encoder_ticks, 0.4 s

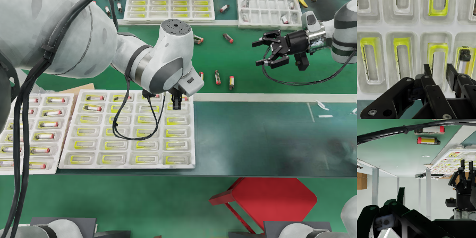R joints -66 72 67 -103 2 125 -104, 630 -266 142, -1 92 -40, -100 -1 0, 87. L joints -34 25 -2 -121 2 145 53, 464 16 52, -1 1 -100, 100 0 -1, 26. Camera 71 1 714, 45 1 -89, 2 -100 0
1295,2865,2815,881,2074,3475,867,87,1657,2332,2022,671,2070,3701,2651,26

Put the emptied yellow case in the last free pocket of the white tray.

1295,2865,2815,881,2073,3475,867,88,1655,2347,2022,676,2073,3714,2649,0
